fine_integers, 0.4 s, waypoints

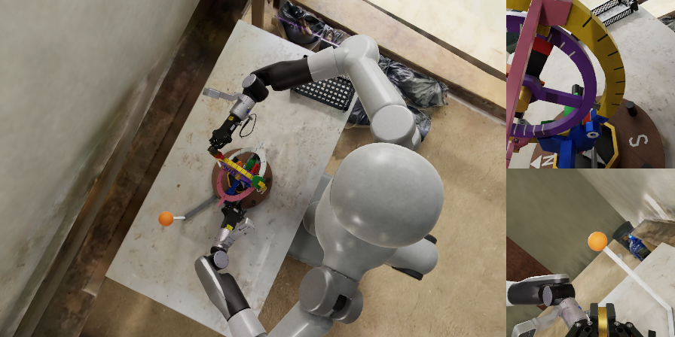R 469 -11 311, 17 99 2, 69 -11 -72, 8. L 331 113 119, 9 -83 -55, -91 16 -38, 13. Camera 256 127 1434, 6 -12 -99, -91 -42 0
46850,-1055,31085,-15310,-4756,-7413,797,33070,11276,11911,13755,-20012,11487,1348

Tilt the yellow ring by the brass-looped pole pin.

46850,-1054,31086,-15322,-4755,-7404,0,32995,10445,11861,13891,-20092,11485,0
